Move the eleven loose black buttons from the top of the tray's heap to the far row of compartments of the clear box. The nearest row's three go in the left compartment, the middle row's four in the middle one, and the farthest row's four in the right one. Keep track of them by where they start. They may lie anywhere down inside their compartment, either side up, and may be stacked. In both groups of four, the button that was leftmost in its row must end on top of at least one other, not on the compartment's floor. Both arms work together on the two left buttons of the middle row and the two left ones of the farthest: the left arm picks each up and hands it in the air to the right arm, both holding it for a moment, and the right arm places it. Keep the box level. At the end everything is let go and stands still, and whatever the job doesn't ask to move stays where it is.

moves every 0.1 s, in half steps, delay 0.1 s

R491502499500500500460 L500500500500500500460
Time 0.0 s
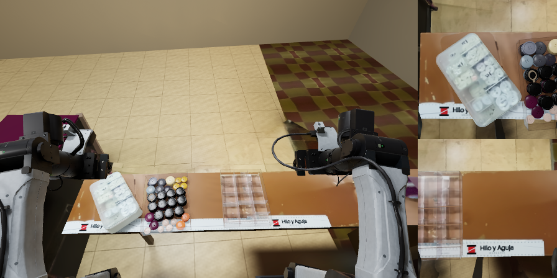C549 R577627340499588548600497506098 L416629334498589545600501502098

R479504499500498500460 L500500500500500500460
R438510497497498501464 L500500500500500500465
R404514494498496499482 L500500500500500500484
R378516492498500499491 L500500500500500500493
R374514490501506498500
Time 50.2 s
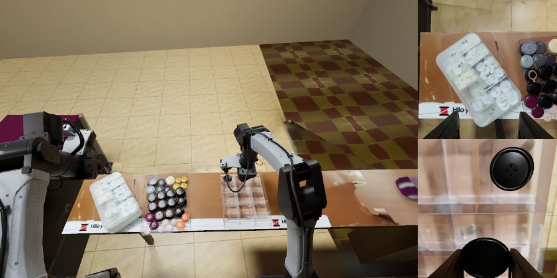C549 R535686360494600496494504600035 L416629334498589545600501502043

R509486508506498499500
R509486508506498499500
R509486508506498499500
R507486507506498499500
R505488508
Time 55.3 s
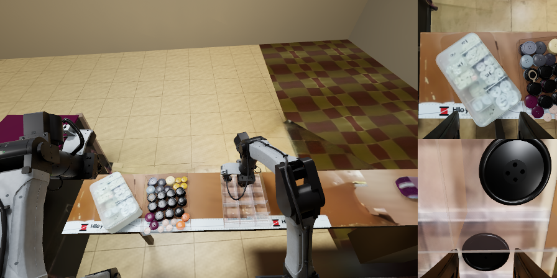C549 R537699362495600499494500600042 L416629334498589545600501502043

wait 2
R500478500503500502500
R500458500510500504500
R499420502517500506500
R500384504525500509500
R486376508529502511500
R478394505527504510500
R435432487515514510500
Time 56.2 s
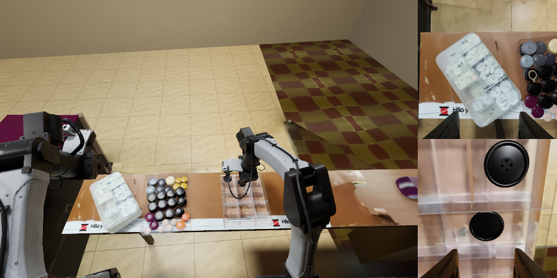C549 R536687361492599507494492600042 L416629334498589545600501502043

R397456473507524511500
R365466463503534514500
R354466462502544515500
R350466465501550517500
R348474468498554518500
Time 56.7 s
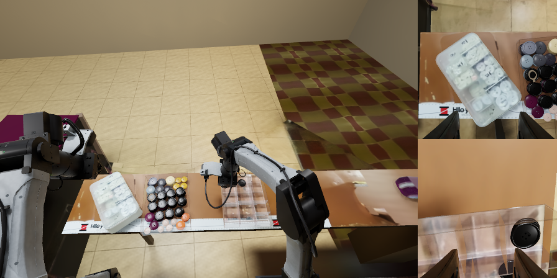C549 R512683352489599509503491600042 L416629334498589545600501502043

R347484465497556517500
R347484465496556518500
R348484464496556518500
R350484465496554518500
R379494471496546514500
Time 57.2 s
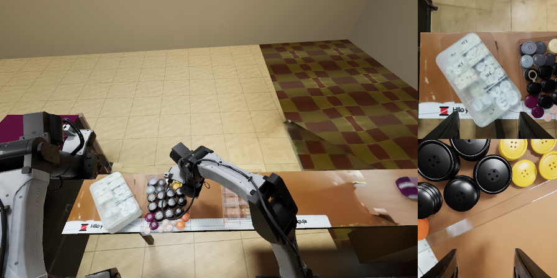C549 R480683341484598509529496596042 L416629334498589545600501502043

R408500478497540512500
R447504490499530509500
R470502502503520507500
R479494511506514509500
R486494510506508506500
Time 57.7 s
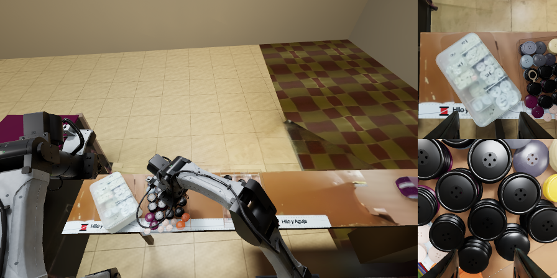C549 R466687336482598509544500590042 L416629334498589545600501502043

R493494507504506505500
R497496505
R497494505
R497490505
R496488507
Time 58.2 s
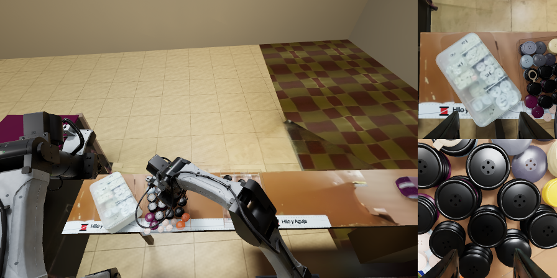C549 R465687336481598510546500589042 L416629334498589545600501502043

R496488507
R497490505
R497490505
R498490503
R499490502
R497490501
R497492501
R497492501
R497492501
R497492501
R497492501
R497492501
R497492501
R499492502
R496506502
R495518504
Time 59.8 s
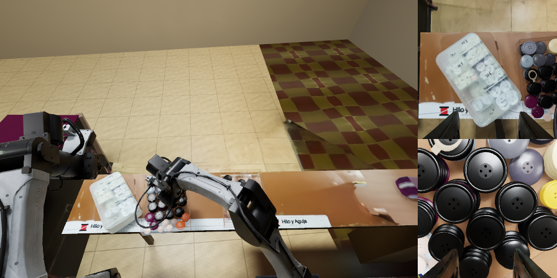C549 R464687337481597511547499588042 L416629334498589545600501502043

R497520501
R505530496
R508536495497500493500
R507540497497500493500
R507544497495500492500
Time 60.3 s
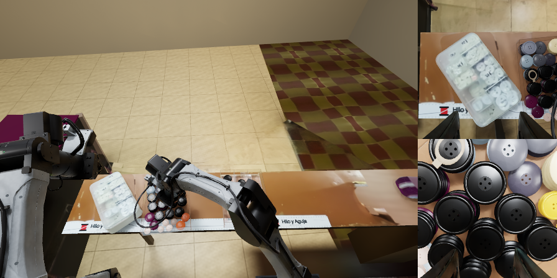C549 R462687338478596514547499588042 L416629334498589545600501502043

R509544494495500492500
R509550494494500491500
R511554493494500491500
R511554493494500491500
R513554491492500490500
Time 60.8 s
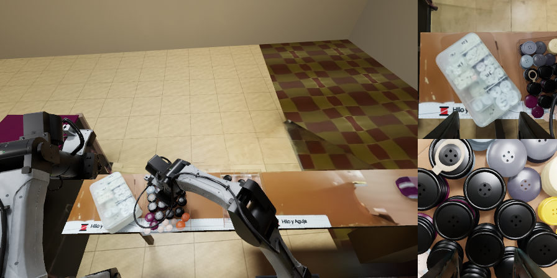C549 R462688338476596515547498588042 L416629334498589545600501502043

R513548491492500490500
R511548493494500491500
R511548493494500491500
R513546491492500490500
R511540493494500491500
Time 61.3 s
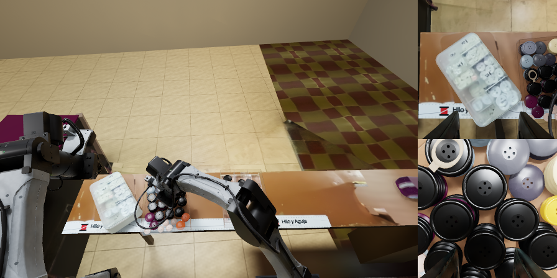C549 R462690338477596514547498588042 L416629334498589545600501502043

R509532494495500492500
R507518497
R503506499
hold
hold
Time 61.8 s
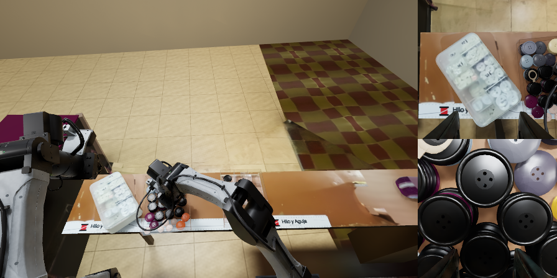C549 R463694337480597512547499588042 L416629334498589545600501502043

R500500500500500500490
R500500500500500500490
R500500500500500500495
hold
hold
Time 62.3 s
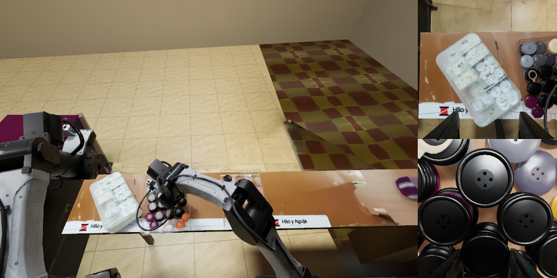C549 R463694337480597512547499588035 L416629334498589545600501502043

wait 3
R500488500
R500478500502500504500
R496444502505500510500
R496414502509500515500
R507404507511496516500
R518398513511494516500
R563418528508484510500
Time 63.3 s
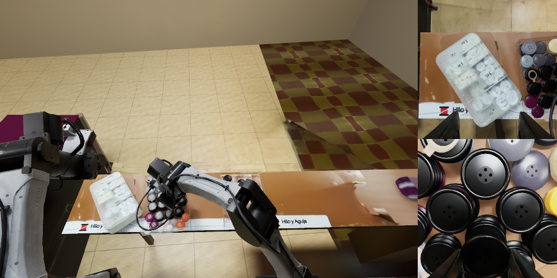C549 R464689337478597513547498588035 L416629334498589545600501502043

R604442542503474502500
R638456558502466497500
R644458560502458497500
R641456553503452499500
R637456548503448499500
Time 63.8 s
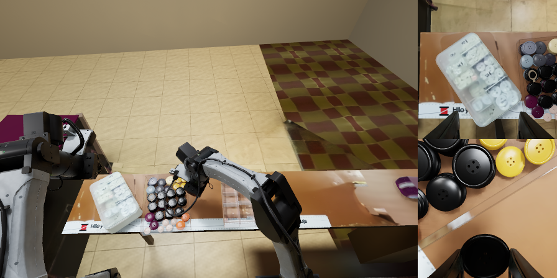C549 R489685346483598508536499593035 L416629334498589545600501502043

R636456550503446499500
R638458551504446500500
R636462555507446500500
R636462557509446501500
R605470551511452502500
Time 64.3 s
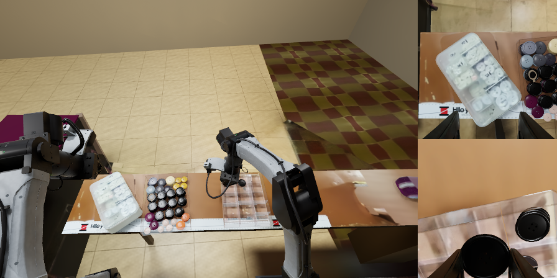C549 R521684355489599497513505599035 L416629334498589545600501502043

R578480549512460503500
R544492535510470504500
R525502525508480503500
R513502520508488503500
R508500514505492503500
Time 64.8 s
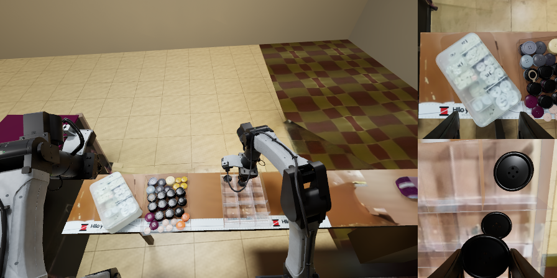C549 R535684360489599497496503600035 L416629334498589545600501502043

R508498510
R507500507
R506498506
R505498508
R505498508
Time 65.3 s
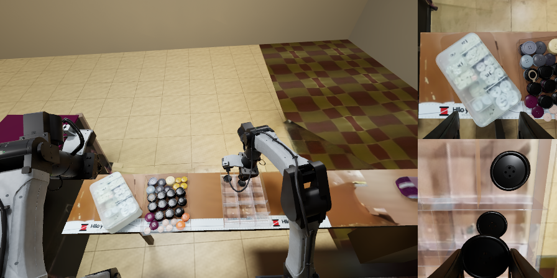C549 R536684360489599497493502600035 L416629334498589545600501502043

R505498508
R503496507
R501496506
R498496503
R497496505
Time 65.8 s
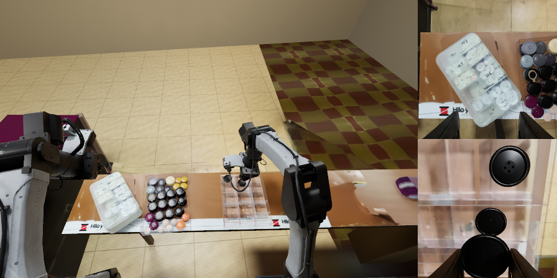C549 R537685361489599497493502600035 L416629334498589545600501502043

R496496502
R496496502
R498496503
R498496503
R498498503
R500496504
R501498503
hold
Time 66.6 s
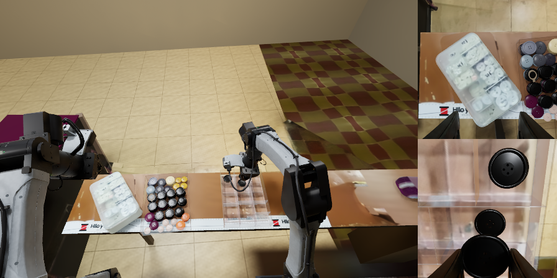C549 R536685361488599498493502600035 L416629334498589545600501502043

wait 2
R499508502
R498516503
R500534500
R501546494
R503548483492500497500
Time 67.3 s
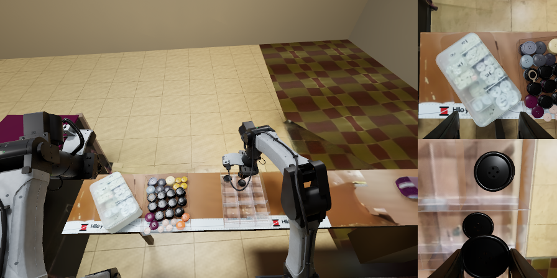C549 R535686364487599502493497600035 L416629334498589545600501502043

R505546477490500496500
R506542480492502497500
R506538480492500497500
R507538478492500497500
R506536480492500497500
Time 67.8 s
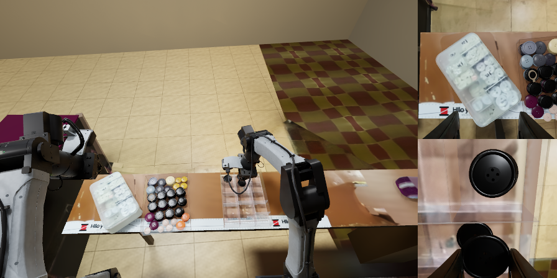C549 R535691364487599502493497600035 L416629334498589545600501502043

R506530480492502497500
R506530480492500497500
R506532480492500497500
R507530478492500497500
R507524478490500496500
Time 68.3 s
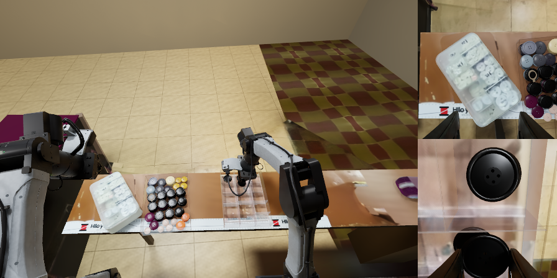C549 R535694364486599502493497600035 L416629334498589545600501502043

R506520480492500497500
R506518480492500497500
R506516480492500497500
R506516480492500497500
R503514483494500499500
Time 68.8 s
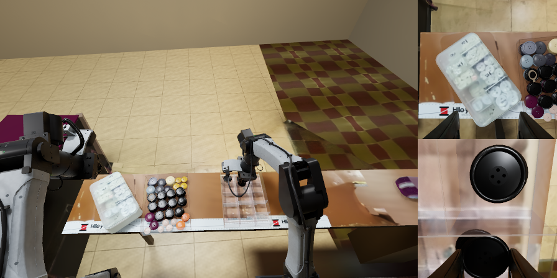C549 R536696363487599501493498600035 L416629334498589545600501502043

R503508488
R501504494
hold
hold
R501500498500500500508
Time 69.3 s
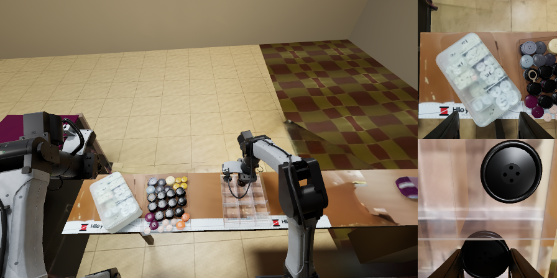C549 R536697362487599499493500600035 L416629334498589545600501502043

R500500500500500500508
R500500500500500500505
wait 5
R500476500506500501500
R500452500511500502500
R500418500518502504500
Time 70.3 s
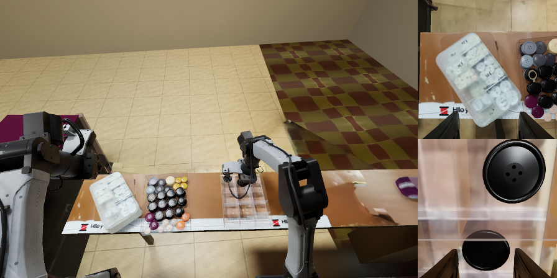C549 R536697361487599498493501600042 L416629334498589545600501502043

R499380506529502506500
R481386504526506507500
R463412498519510507500
R416450490509520508500
R371462483505530508500
